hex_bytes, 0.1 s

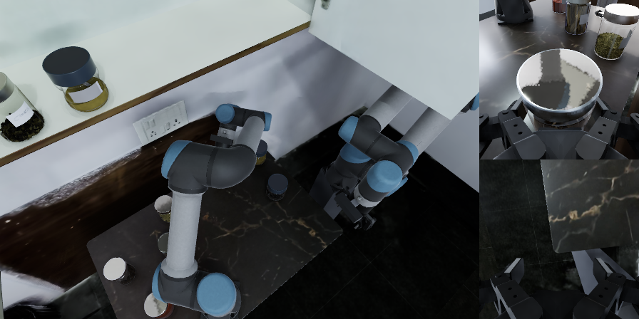R 379 912 352, -1 100 0, -49 0 87, 85. L -102 1067 618, -25 57 -79, -95 1 30, 77. Camera 1151, 0 84 54, 100 0 0

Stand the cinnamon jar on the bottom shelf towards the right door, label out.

80080080080080080000080A7F97F781B8067F5914
